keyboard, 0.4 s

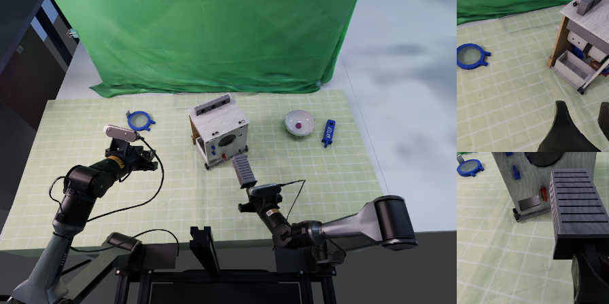R 78 818 316, -36 49 79, 93 20 30, 8. L -229 646 364, 26 68 69, 95 -4 -32, 32. Camera 934, 0 87 49, 100 0 0

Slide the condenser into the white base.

R> a27 f32 s1 i3 q6 l6 x8
